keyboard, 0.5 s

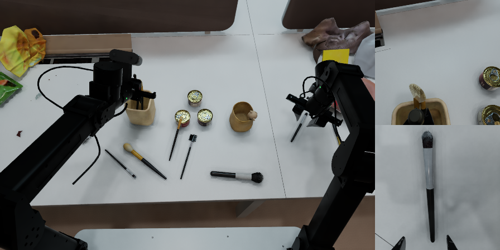R 377 790 412, -3 100 -1, 82 1 -57, 32. L -152 649 469, 23 60 77, 96 -2 -28, 6. Camera 849, 0 89 45, 100 0 0

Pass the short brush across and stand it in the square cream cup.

L> a2 f38 w4 k4 l1 x4
